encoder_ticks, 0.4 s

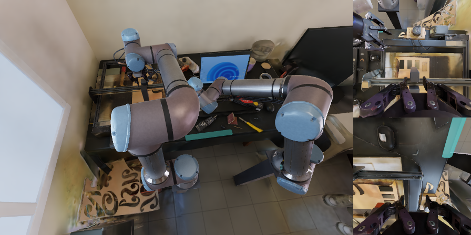R joints 135 -59 94 -146 -70 -40, 350 368 114, 0 49 -87, -100 0 0, 66. L joints 97 -82 95 -102 -90 7, 518 498 234, -1 0 -100, -1 100 0, 49. Camera -154 377 952, 50 -7 -87, -12 -99 1
3583,1373,3120,385,1256,1589,66,3147,1114,3130,886,1027,2125,49

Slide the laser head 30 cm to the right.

3581,1370,3120,387,1257,1587,66,3146,1112,3127,888,1027,2126,49
